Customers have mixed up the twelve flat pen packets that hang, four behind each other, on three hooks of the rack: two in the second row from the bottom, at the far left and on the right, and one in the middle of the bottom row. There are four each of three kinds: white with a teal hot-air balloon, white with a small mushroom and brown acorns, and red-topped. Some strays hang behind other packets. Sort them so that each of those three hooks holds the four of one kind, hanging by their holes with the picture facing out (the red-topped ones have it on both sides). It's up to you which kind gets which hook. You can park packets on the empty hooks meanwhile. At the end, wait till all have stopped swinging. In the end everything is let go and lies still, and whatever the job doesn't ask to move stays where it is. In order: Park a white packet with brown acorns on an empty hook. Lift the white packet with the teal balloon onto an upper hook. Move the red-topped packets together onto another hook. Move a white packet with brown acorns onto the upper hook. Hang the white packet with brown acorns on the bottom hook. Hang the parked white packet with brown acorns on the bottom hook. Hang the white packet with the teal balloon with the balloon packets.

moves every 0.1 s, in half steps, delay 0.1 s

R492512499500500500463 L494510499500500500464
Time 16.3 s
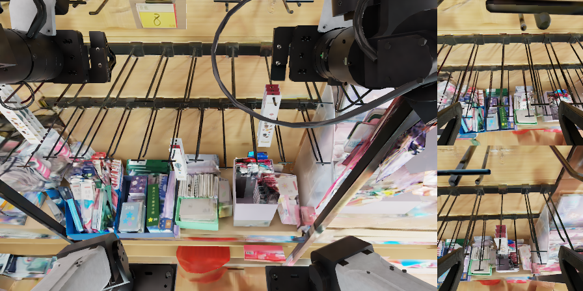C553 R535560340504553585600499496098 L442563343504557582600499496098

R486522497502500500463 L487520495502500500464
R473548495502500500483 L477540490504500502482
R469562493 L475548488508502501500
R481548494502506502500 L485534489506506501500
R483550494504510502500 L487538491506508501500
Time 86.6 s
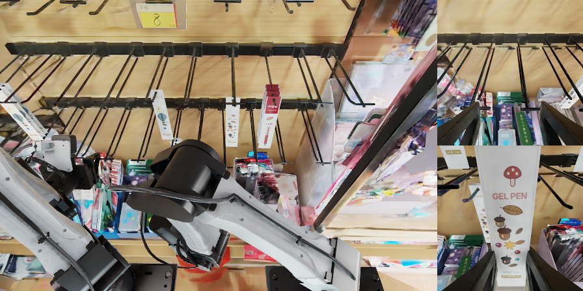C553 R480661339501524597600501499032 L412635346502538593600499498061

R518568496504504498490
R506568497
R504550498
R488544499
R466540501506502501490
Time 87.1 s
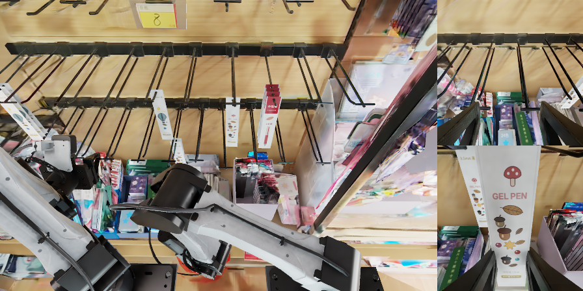C553 R481677339501524597600499499032 L412635346502538593600499498061

R466536501506502501490
R458520498
R441504498504504498490
R430490499506502503490
R438484506507504507490
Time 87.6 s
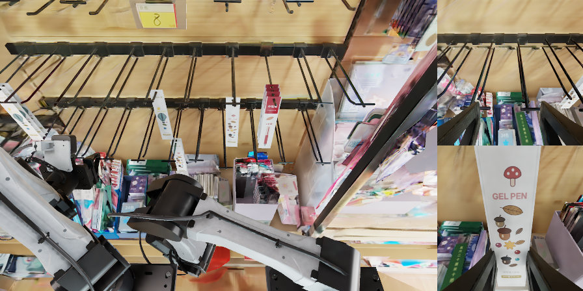C553 R471685341501524597600497499032 L412635346502538593600499498061

R451484513507506505490
R469484509507506505490
R487486513507504505490
R504490518504504502490
R507494513
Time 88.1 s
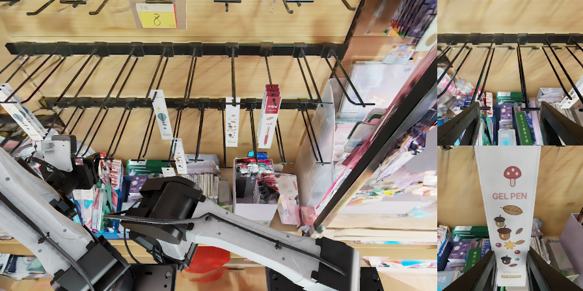C553 R461684344501522598600500499032 L412635346502538593600499498061

R510496519
R508498517
R506498518
R503498512
R501498512
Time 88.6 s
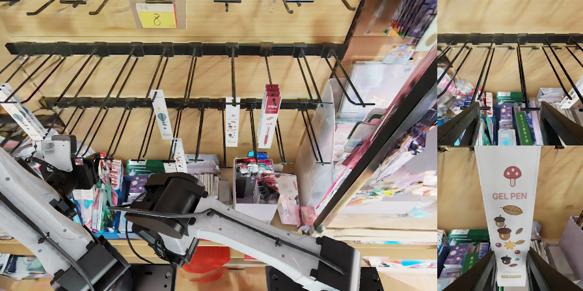C553 R463684348502521598600499498032 L412635346502538593600499498061

R501498514
R504498516
R505498514
R503498508
hold
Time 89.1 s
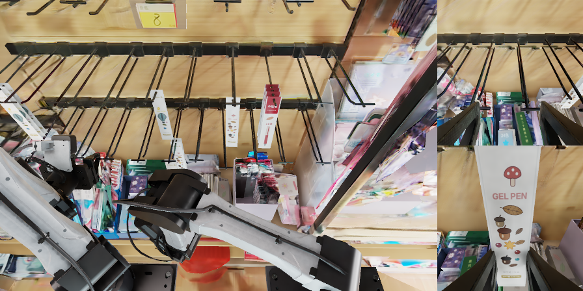C553 R463684351503521598600499498032 L412635346502538593600499498061

hold
hold
hold
hold
hold
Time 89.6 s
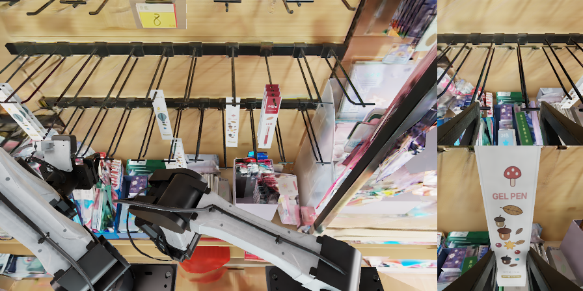C553 R463684351502521598600499498032 L412635346502538593600499498061

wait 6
R504502502
R507504507
R509504509
R507506511
R501504508
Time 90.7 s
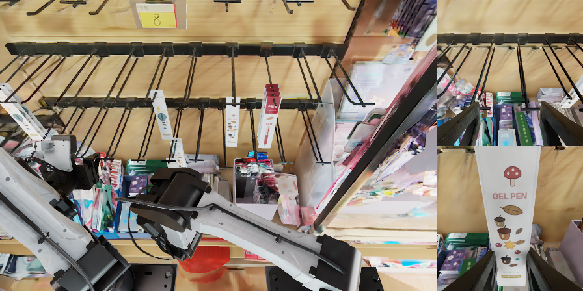C553 R464684352503521598600500497032 L412635346502538593600499498061

R496502504
R494500503
R492500501
R492500501
R494500501
R494500501
R494498503
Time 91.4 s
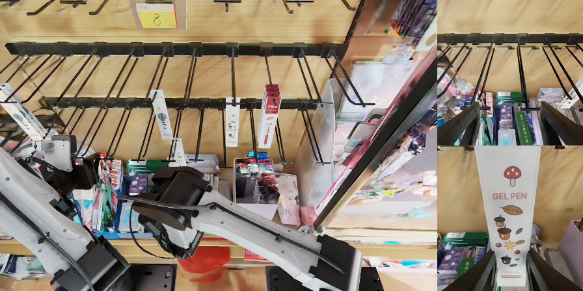C553 R464684352503521598600499497032 L412635346502538593600499498062

R494498503
R496498502
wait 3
R500500502
R498500504
R499502508
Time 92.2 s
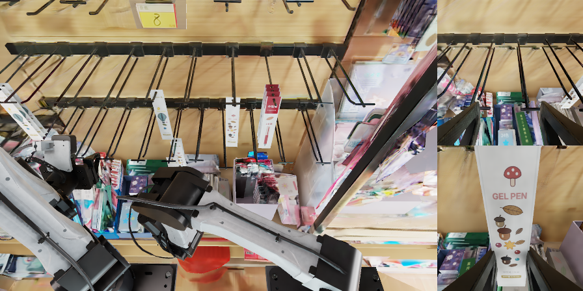C553 R464684353502521598600499498032 L412635346502538593600499498062

R501504512
R503506512
R503508512
R499508512
R499508512
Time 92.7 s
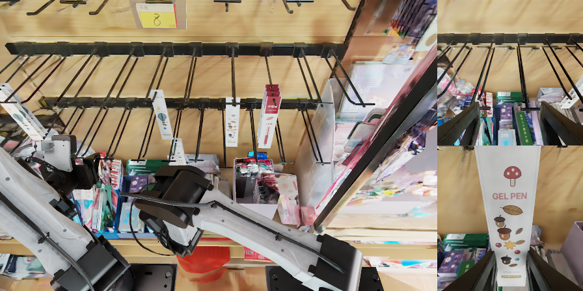C553 R464685355503521598600500497032 L412635346502538593600499498062

R499504508
R498502504
hold
hold
hold
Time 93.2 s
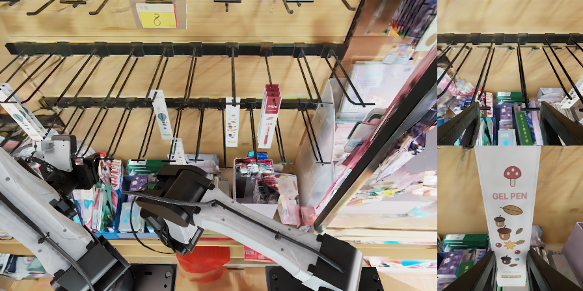C553 R464686356502521598600500498032 L412635346502538593600499498062

hold
R501504510504500500490
R500506520506500499490
R505508528508500497490
R505506530508500495490
R502504520505500493490
R502504518505500493490
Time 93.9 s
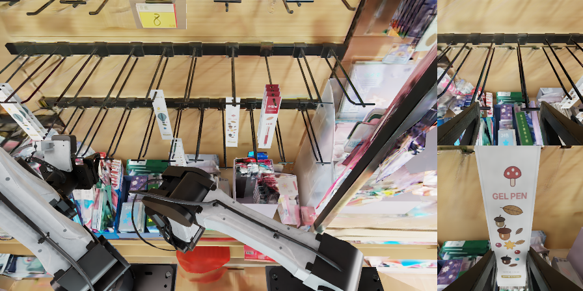C553 R464687361502516599600501498032 L412635346502538593600499498062

R500500516506500495490
R502500518506500497490
R501500514
R499502512
R499500514
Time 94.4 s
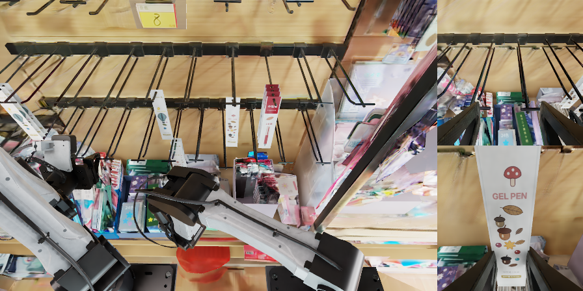C553 R464687364503512599600500497032 L412635346502538593600499498062

R498500516
R499500514
R499502506
R498504502
R498504500
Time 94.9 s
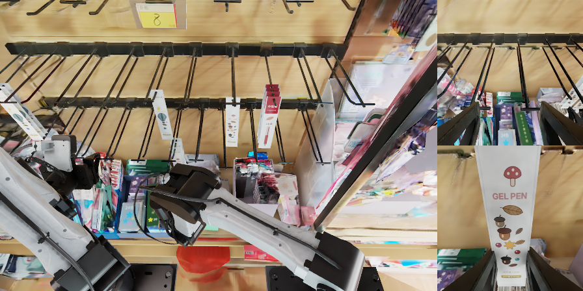C553 R464687367503512599600500497032 L412635346502538593600499498062

hold
hold
R497502492500498498530 L510500501
R495502486500498498530 L521500504
R497502468500498498524 L535502505498502498500
R495500450 L552508501493500495500
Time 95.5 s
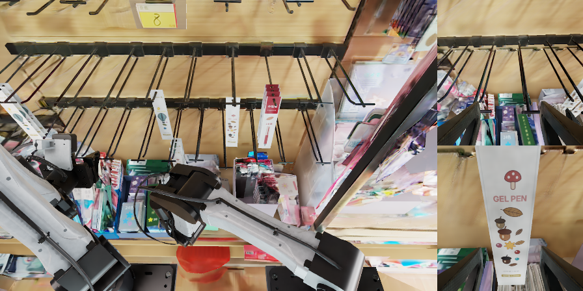C553 R464687367503512599600500497060 L412634347501537593600502498062

R501500428 L566506501491498495500
R499496412 L575504504489496495500
R511478410496504502500 L579504504485494495500
R522460417495506507500 L577506502483492496500
R515448448497508512500 L550508499487488495500
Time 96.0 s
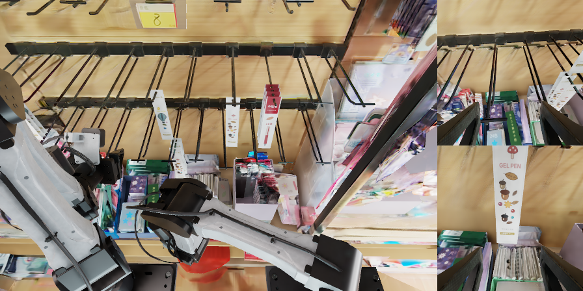C553 R466691351500516599600493501061 L429634349506542591600501492062

R517426472500510518500 L540512496487486495500
R532418483498508516500 L540514494487486495500
R549412485495508515500 L550508497489490495500
R529432489499506514500 L529510493491488495500
R525432491499504514500 L529510493493488495500
